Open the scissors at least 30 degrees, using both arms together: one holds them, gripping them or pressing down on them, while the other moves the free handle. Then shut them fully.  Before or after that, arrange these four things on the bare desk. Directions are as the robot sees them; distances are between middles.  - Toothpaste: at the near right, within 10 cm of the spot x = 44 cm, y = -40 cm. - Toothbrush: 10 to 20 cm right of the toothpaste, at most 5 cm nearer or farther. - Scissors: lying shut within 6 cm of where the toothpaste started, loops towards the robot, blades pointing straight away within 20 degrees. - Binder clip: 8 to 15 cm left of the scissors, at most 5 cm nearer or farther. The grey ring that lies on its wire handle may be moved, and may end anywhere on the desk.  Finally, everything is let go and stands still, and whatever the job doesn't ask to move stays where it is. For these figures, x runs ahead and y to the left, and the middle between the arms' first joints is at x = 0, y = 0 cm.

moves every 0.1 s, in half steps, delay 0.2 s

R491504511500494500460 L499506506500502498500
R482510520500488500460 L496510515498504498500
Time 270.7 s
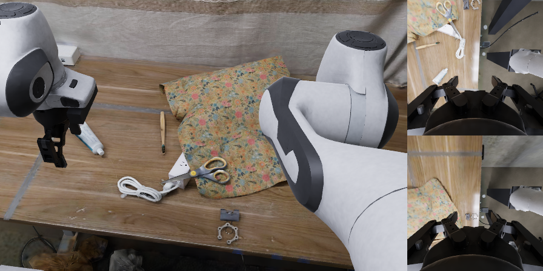C549 R558667366499600500486500401085e541581249 L431665383500600500488500401085e416582265

R462518541500478500460 L491522529497508494500
R446528556498470500460 L487534542495512493500
R434536570496464500474 L484546552493514489500
R428542577494462503486 L484552558489516489500
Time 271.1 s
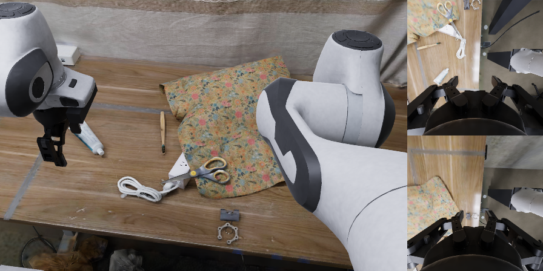C549 R556667368500600502491502400050e541581250 L430665384500600501486502401085e416581266

R429544581494462503500 L487554564488516487500
R429542583494462503500 L491552565488518487500
R429542583494462505500 L496550567488518487500
R427540581494462505500 L495550565488518487500
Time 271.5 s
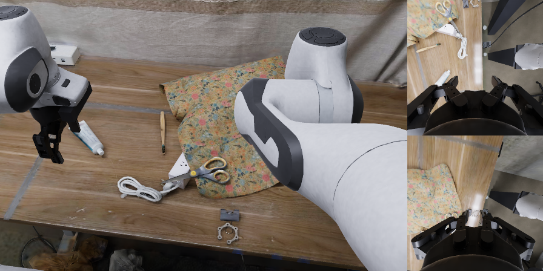C549 R546672378502600502512502401030e544577261 L426672391505600499479500402085e416577277

R427540581494462505500 L495548565490516487500
R426540579494462505500 L494548567490516487500
R426540579494462505500 L493550565490516487500
R424542579496464504500 L491550565490516487500
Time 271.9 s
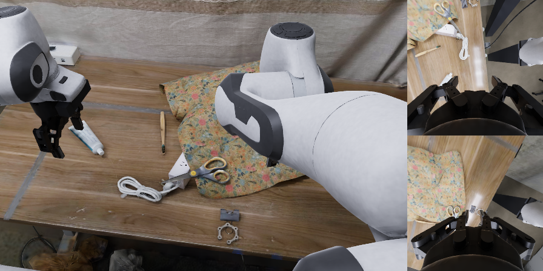C549 R538676387502600502529501404030e544574273 L425677398510599495472498404085e416575288

R425542581496464504500 L491552565490516487500
R425542581496462504500 L492552567490518487500
R426542579494462503500 L492552567490518487500
R426542579496462502500 L490552568490518487500
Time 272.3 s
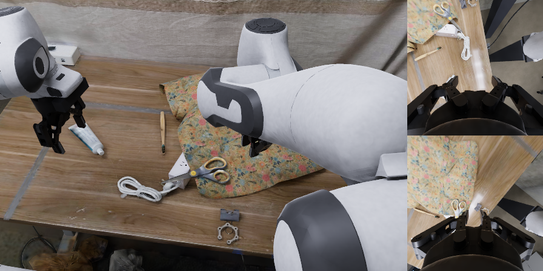C549 R528681398501600502548501412030e543574287 L423684407515598490464496407085e417574303

R429544581496462502500 L490552568491516489500
R429544581496462502500 L489552564491516489500
R431544580496462500500 L489550562491516489500
R433544582498462500500 L489550562490518487500
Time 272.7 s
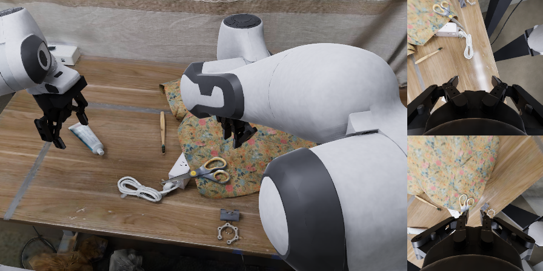C549 R519685407500600501562501421030e542575298 L421690414519597487457496410085e419575315

R433544582498462498500 L487548562490518487500
R435544582498460498500 L485550562488516487500
R435544582498460498500 L483550562488516487500
R435544582498460498500 L481552563488516487500
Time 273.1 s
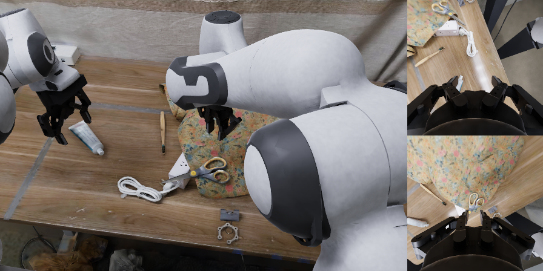C549 R510689417499600500575501434030e539579311 L419696422522596483450496414085e421579328

R435544582498460496500 L481552563490516487500
R435544582498460496500 L483552562490516485500
R435544580498462496500 L485552562490516485500
R434544578498462496500 L485552562490518485500
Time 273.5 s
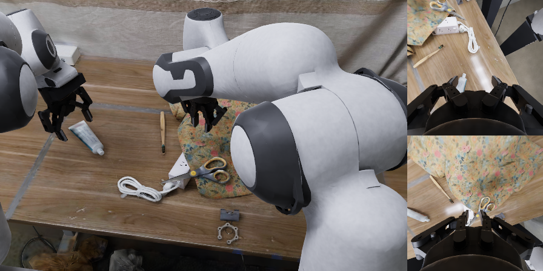C549 R500693427498600501586502450030e537584322 L417702430525594477443495418085e421585341

R436544578498462496500 L485552564492518485500
R436544578496460496500 L487552564492516485500
R436544578496462496500 L487550562492516485500
R437544580496464496500 L489548560492516485500
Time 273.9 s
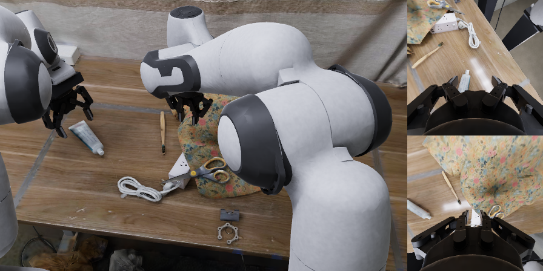C549 R490699438498600501595502469030e533593334 L414709438528592472436496423085e420594353

R437548580498464496500 L490544555492514487500
R437550580498464496500 L492540551492512487500
R438556577498464496500 L493536545495510489500
R440560577498462496500 L495532541495510489500
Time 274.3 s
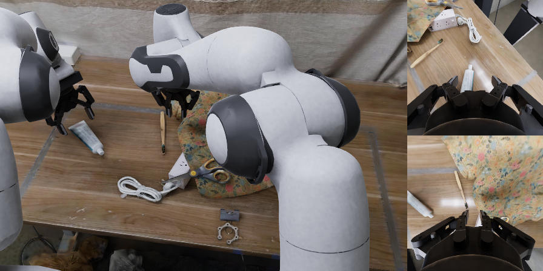C549 R481703448499600501599501486030e529603344 L412714445530589467431496428085e418602362

R447564568498464498500 L496528535495508489500
R455566562500466498500 L495524531497508488500
R467562550500476498500 L497522529497506490500
R476556539500486496500 L497520525497506490500
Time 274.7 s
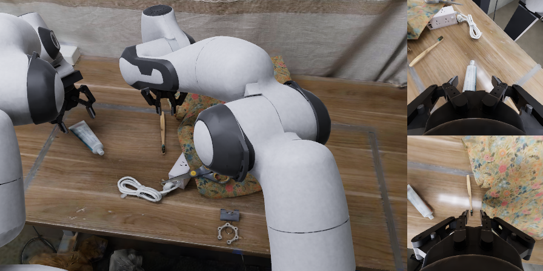C549 R474711457499600500600501504030e525616351 L411718450531588464428497431085e417609367

R483548528498492496500 L499520522497506490500
R488540521 L498518520497506490500
R492536517 L498520520497506490500
R495534513 L498518518497506490500
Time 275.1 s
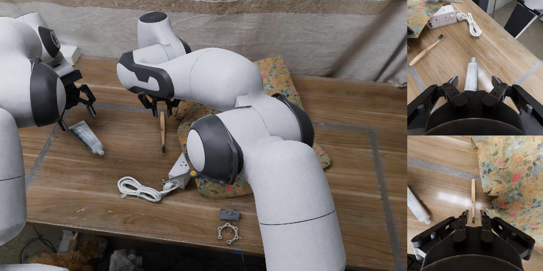C549 R471718461499600500600501509030e522625355 L410719452531587462426497432085e415614370

R497528508 L500516516497504492500
R499526506 L500516514497504492500
R499526506 L500516514497504492500
R499522506 L499514512497504492500
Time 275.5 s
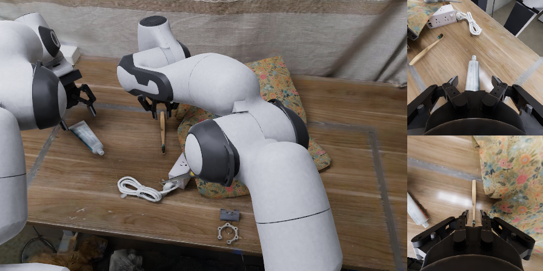C549 R470721462499600499600502509030e521629357 L409721454532586461425498434085e414618372

R499526506 L499514512499504492500
R497528506 L497516512499504492500
R497526506 L499514510499502492500
R497520508 L501512508497502494500
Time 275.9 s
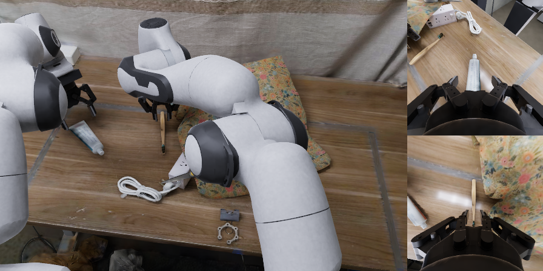C549 R471723462499600499600501509030e521630357 L409722455532586460424498435085e414620373

R497516508 L501510506497502494500
R497512508 L502508504497502494500
R497512508 L502508504499502494500
R499512508 L502508502499502494500
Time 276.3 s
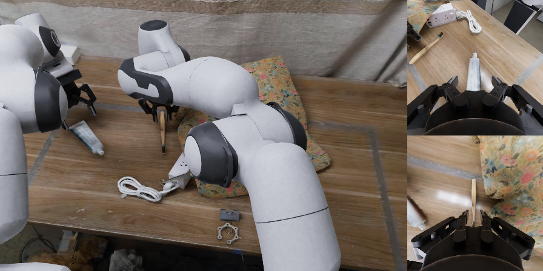C549 R471724462499600499600501509030e521631357 L409722456532586460424498435085e413622374

R499514506 L502508502
R499514506 L500506502
R499514506 L500506502
R499514506 L500508502
R499514506 L502508502
R499514506 L502508502
R497512506 L502508502
R498508504 L502508500
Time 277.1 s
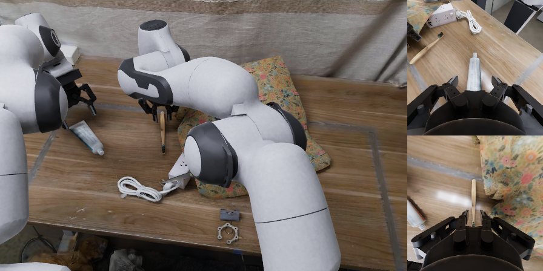C549 R471724462499600499600501509030e521631357 L409722456532586460424499435085e413622374

R498504502 L500508500
L500506502
R502496502
R504496502
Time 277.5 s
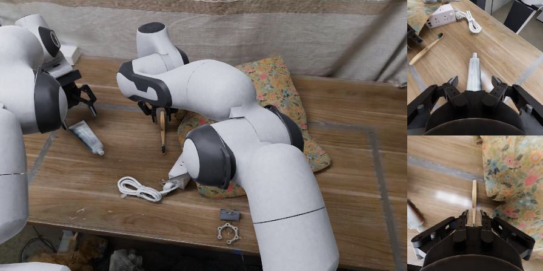C549 R470726462500600499599500510030e520633358 L409723456533585460423499436085e413623374

R504498500
R504498500
R504500498
R504498498
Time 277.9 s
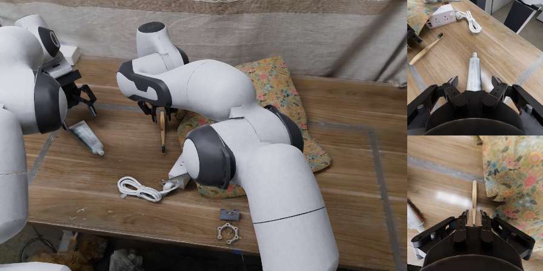C549 R470725463500600500599500510030e520633358 L409723456534585460423500436085e413623375

R504498498
R504498498
R504498498
R504498498
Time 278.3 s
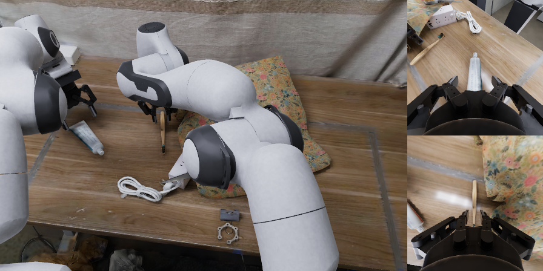C549 R470725463500600500599500510030e520634358 L409723456534585459423500436085e413624375

R504498498
R500512496500502500500 L505508493
R497526494 L511518487
R495536494 L516528480
R496542496 L519536476500502500500
R496540500 L517538474
R496534502 L517536476
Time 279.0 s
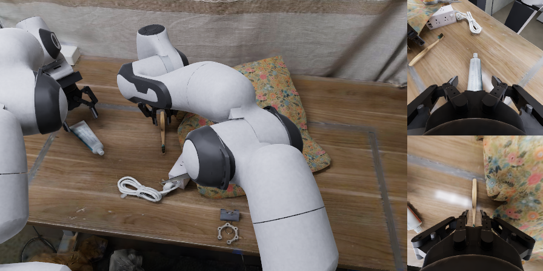C549 R470729462500600498599500511030e520635358 L410726455535584459423500436085e413624375

R496526504 L514530478
R497522506 L512526481
R497518506 L512520483
R497516508504504500500 L512518485
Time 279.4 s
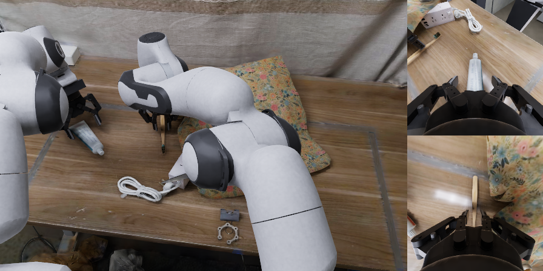C549 R470733461500600498599500511030e520637358 L412731453535584458423501436085e413624375

R497516508504504500500 L510516485
R497516508504504500500 L510516485
R495516509504504502500 L510516483
R495516509504504502500 L510516483
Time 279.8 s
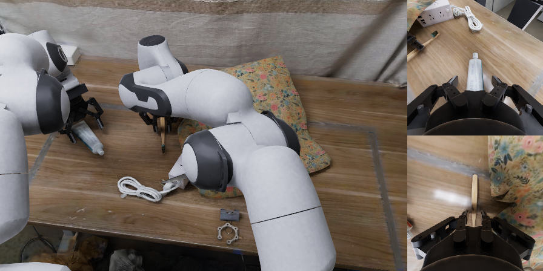C549 R470735461501600498599500511030e520638359 L413733452535584458423501436085e414624375

R495514511504504502500 L510514483
R497514510504504502500 L510512485
R497510510504504502500 L509508487
R495508511504504502500 L507504489
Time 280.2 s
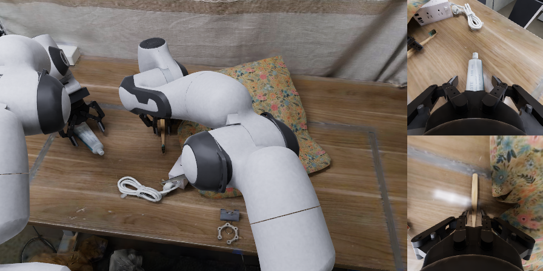C549 R470737461500600498599500511030e520639359 L414736451535583458423501436085e414624375

R495504509504504502500 L505500489
R495502509504504502500 L503500492
R495502509504504502500 L503496490
R495502509504504502500 L503494490
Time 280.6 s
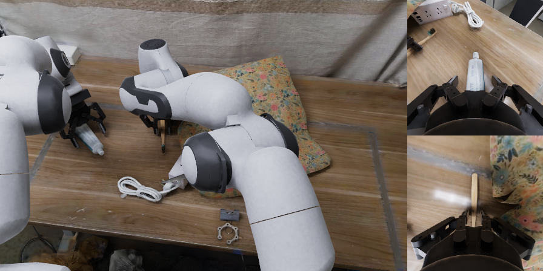C549 R470738461500600498599500511030e520640359 L415737450535584458423501436085e414624375

R495502509504504502500 L501494490
R495502509504504502500 L501494490
R495502509504504502500 L501494490
R497504506 L501494490
R498504502 L501494490
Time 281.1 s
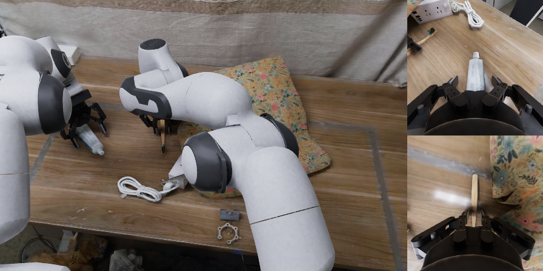C549 R470738462500600499599500510030e519640359 L415737451535584458423501436085e415624375

L501494490
L501494490
L499496494
L498498496
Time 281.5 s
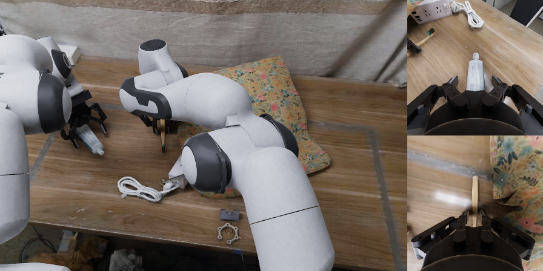C549 R469738462499600499600501510030e519640359 L415737450535584459423501436085e415623375

hold
L498504500
L498504502
L498504502
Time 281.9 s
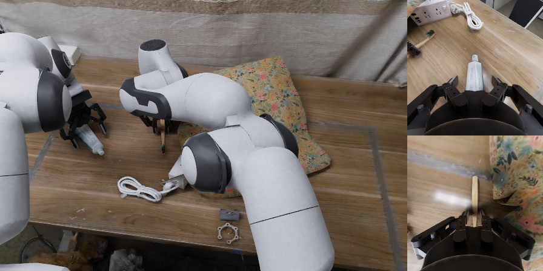C549 R469738462500600500600501509030e519640359 L415736449534585459423500437085e416621374

L498502504
L498502504
L498502504
L498502504
L498502504
L498502504
L498502504
L498502504
L498502504
R500496500500500498470 L500502504500500502460
R500496500500500498470 L500502504500500500460
R500496500500500498470 L500502504500500500460
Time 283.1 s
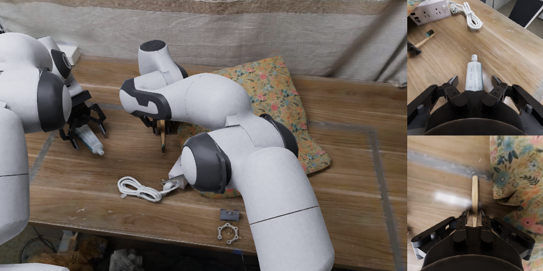C549 R469739462500600500600500509030e519640359 L415736449534585459423500436085e416621374

R504498500500500498485 L500502502500500500460
R506498499500500500487 L500502502500500500460
R506498499500500500487 L500502502500500500460
R504498500500500500487 L500502502500500500460
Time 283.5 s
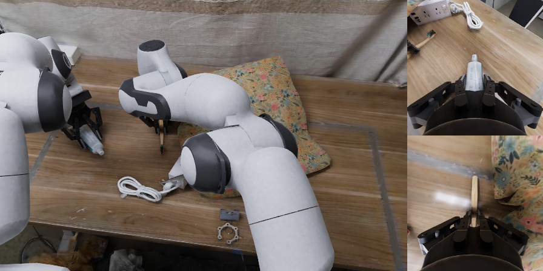C549 R469738462500600500600500509013e519640359 L415736449534585459423500436042e416621374

R504498500 L500502502500500500460
R506498499 L500502502500500500460
R506498499
R506498499
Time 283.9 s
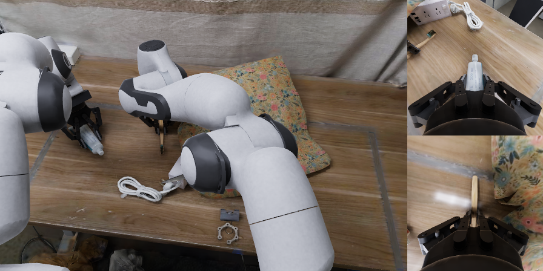C549 R469738462500600500600500509013e519640359 L415736449534585459423500436042e416621374

R506498499
R506498499
R506498499
R504498500
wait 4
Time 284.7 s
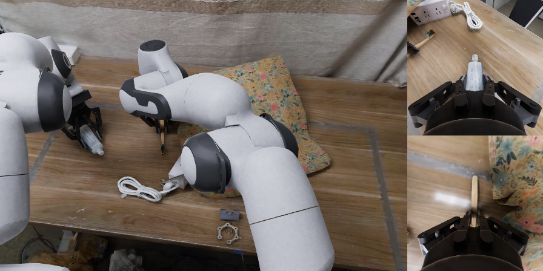C549 R470738462500600500600500509013e519639359 L415736449534585459423500437041e416621374

R500494486 L500484500
R501488474 L500464500
R501468470 L512442485
R499446470 L527422469498496500490
R495420476498502500490 L539416451496494500490
R492402481 L545418436496492500490
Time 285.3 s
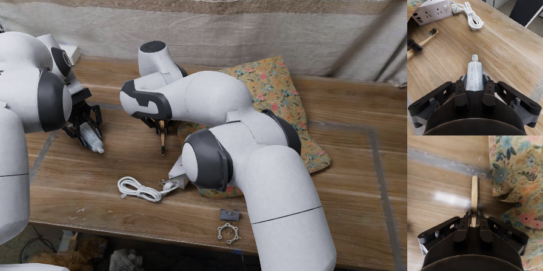C549 R470736460500600500600500509013e520634358 L416733450534585460422502437041e416619373

R490402483496504502490 L544430431494490501490
R492402479496504502490 L544438427496488500490
R491402477494504505490 L544446429496486502490
R491408475494504505490 L542452431498486502490
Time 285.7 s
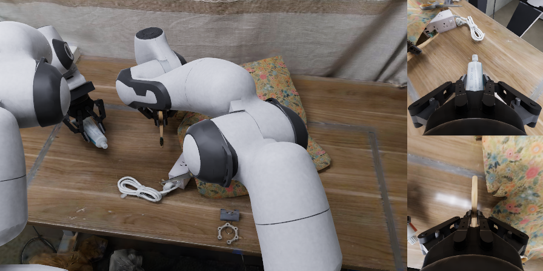C549 R470722459501600502600499508013e521625355 L422724446535585460423501436041e418611368

R506412465493506507490 L550450426498486502490
R519416458493506507490 L558446423498486502490
R518442460493504507490 L547454434498488502490
R534460448491504507490 L555452431498488502490
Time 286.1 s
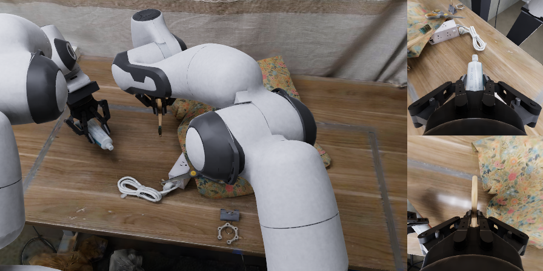C549 R471709458501600503600499506013e523617352 L428720439536585461426501433041e421603363

R544476441491504509490 L560452429498486502490
R555490435493504509490 L570452426498486502490
R563496432495504511490 L577452421498484502490
R567498432495502511490 L583454420498484502490
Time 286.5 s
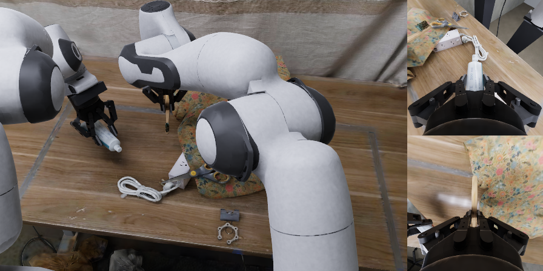C549 R479705453501600502600499503013e528608347 L436715433538585463428501430041e423596356

R566496430495500511490 L586458422498484502490
R565494432497500510490 L586462424498486502490
R561492435497500510490 L584466426498486502490
R559492435499500510490 L585472430498486502490
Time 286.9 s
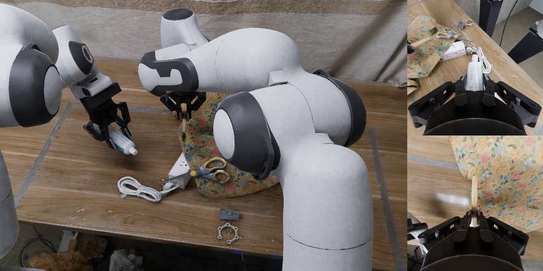C549 R492706445500600501600500501013e534599341 L448710426540585464432501427041e426590349

R559492437499498510490 L585476432498484502490
R559492439499498510490 L585480434498486502490
R560492441499498510490 L585482436498486502490
R558492443499500510490 L588484440498486504490
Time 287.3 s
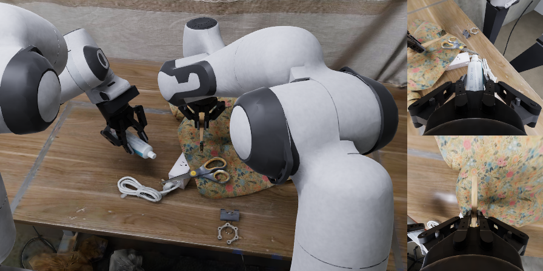C549 R505707436499600501600501500013e539592334 L461708420542584466436501423041e428587344

R558492445499500510490 L588486442498486504490
R558492447499500510490 L586488444498486504490
R559492449501500510490 L586488444500486502490
R559490451501500510490 L584488444500486502490
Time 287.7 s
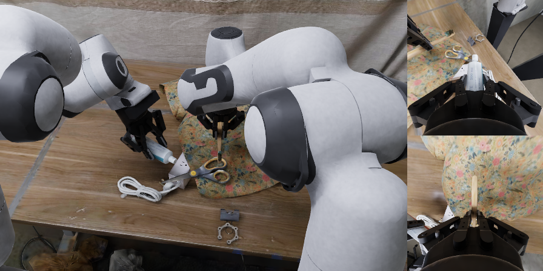C549 R516707429498600500600502498013e542587328 L474708416543584468439501421041e431585341

R559490451501500508490 L582488444498486504490
R559490451501500508490 L580488443498486504490
R559490453503500508490 L580486445498486504490
R561490455503500510490 L580488447498486502490
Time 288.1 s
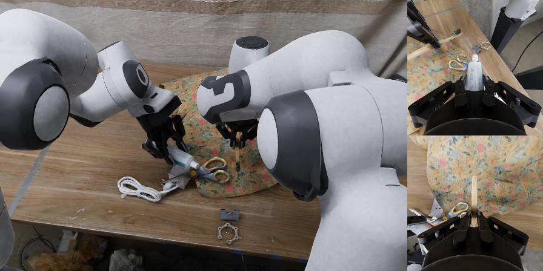C549 R529708420497600499600503497013e546583321 L490709411545584470443501418041e434584338

R563490457503500508490 L580488447498486502490
R566490458503500508490 L578488447498486504490
R564490460503500508490 L578490447500488504490
R562490461503500508490 L579490449500488504490
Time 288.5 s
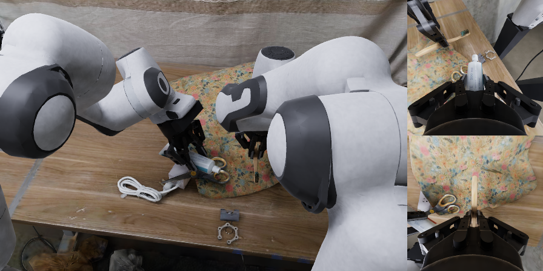C549 R541709412496600499600504495013e547580315 L503709407547584472448501415041e438584336

R562490463503500508490 L581490449498488504490
R562490463503500508490 L579492451498486504490
R562490465505500507490 L579496453498486502490
R564490464505500507490 L582500456498486502490
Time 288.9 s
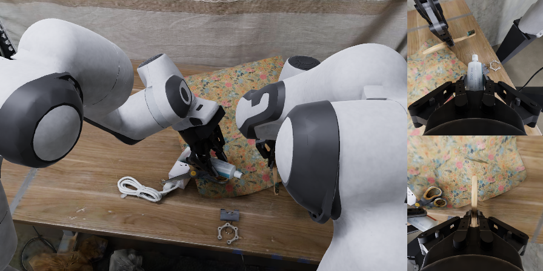C549 R553710404495600498600505493013e549578309 L517708401547584475451501413041e441584335

R564490464505500507490 L582506458498488502490
R567492466505500507490 L584510462498488504490
R567494470505500507490 L587512466498488502490
R568496474505500507490 L591514471498486502490
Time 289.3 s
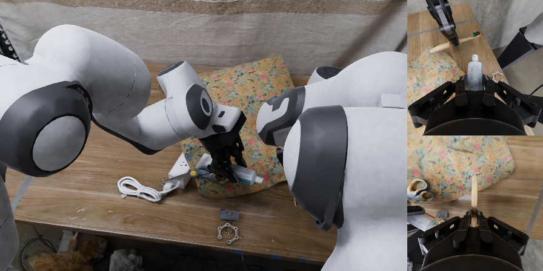C549 R565710396494600498600506492013e550577305 L529708396548585478456502410041e445585334

R570498478505500507490 L594516473496486500490
R570502482505500507490 L594520477496486502490
R573506486505500507490 L594522477496488500490
R573510490505500506490 L596524481498488500490
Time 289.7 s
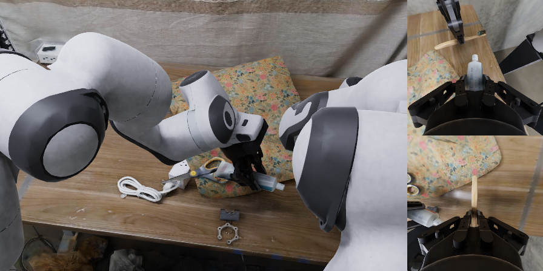C549 R578712389493600498599507490013e552576303 L543710392549585480460501408041e450587335

R576514493507500505490 L596524481498488500490
R576520499505500506490 L597526483498488500490
R579528503505500507490 L595528483498488502490
R582536509503500508490 L595530485498488502490
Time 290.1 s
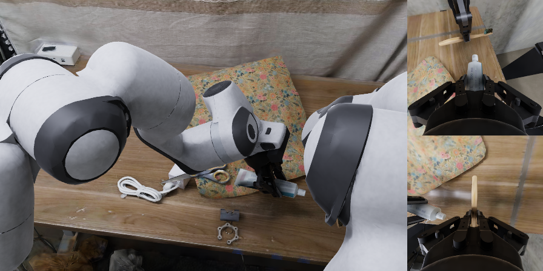C549 R588713384492600499599507489013e554576302 L554713390550585482464501407041e456591337

R584542515503500508490 L595532487500488502490
R589544522503500506490 L593532489500488502490
R592546530503500506490 L593534489500490502490
R592548532503500506490 L592532492500490502490
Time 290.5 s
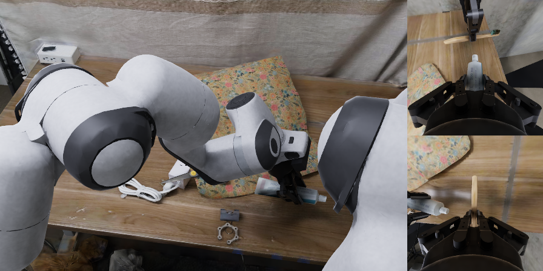C549 R602717378491600500599509488013e559578305 L570718387552584484470500405041e465598340

R594550532503500506490 L592532494500490502490
R588550532505500506490 L586530496502490504490
R582548533505500506490 L578530497502490504490
R566546535505500506490 L564528499502492502490
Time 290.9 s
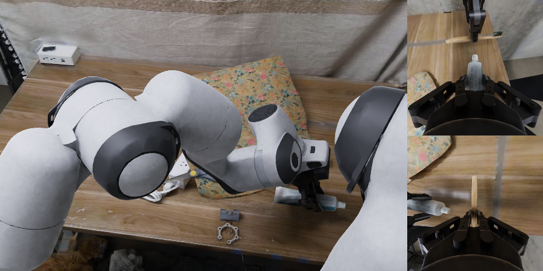C549 R614723377490600500599509486013e565581310 L582724385552584486474500403041e472606341

R554546536503498506490 L550526498502492502490
R539542538505498506490 L534524502
R531538539504498504490 L525520503
R522534538504496504490 L517516504
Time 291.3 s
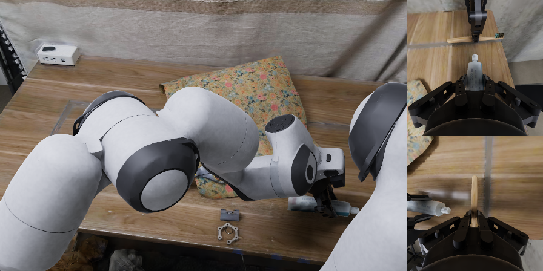C549 R621727376489599500598510485013e570584314 L590728384552584488477500403041e478612341

R518532538504496504490 L514512502
R516528538504496504490 L510510501
R516528538504498504490 L510508501
R514526537504498504490 L508506499
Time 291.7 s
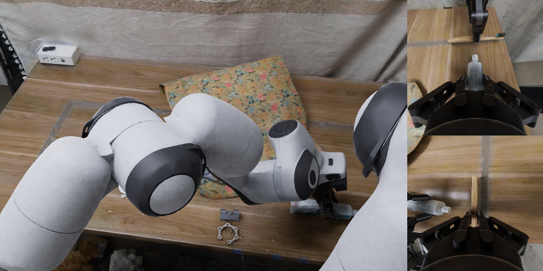C549 R623731376489599499598511485013e572586317 L592733384552584488478500402041e480616341

R514526537506498503490 L508506499
R512526537506498503490 L508504499
R512526537506498503490 L508504497
R510526537504498504490 L508504497
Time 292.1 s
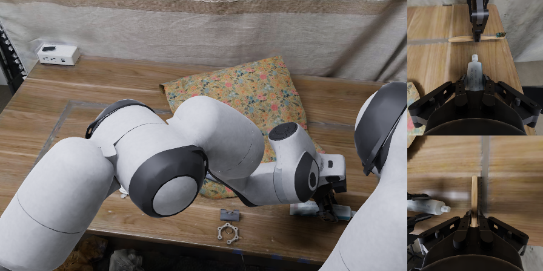C549 R623733376489599499598510485013e573587319 L592734385552584488478500402041e481617342

R510524537504496504490 L508504497
R511520539504496504490 L508500497
R511518539506496503490 L508496497
R511514541506498503490 L508496497
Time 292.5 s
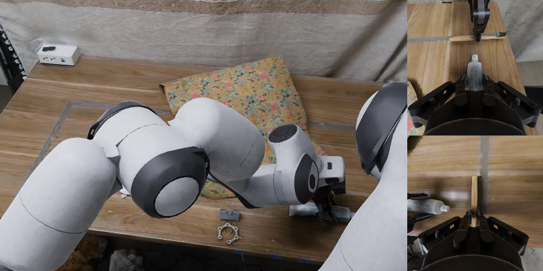C549 R623735376489599499598510485013e574588320 L592736385552585488479500402041e481618342

R509514539506498503490 L508496497
R509512539504498504490 L507496495
R509512539504498504490 L507496495
R509512539504498504490 L506496495
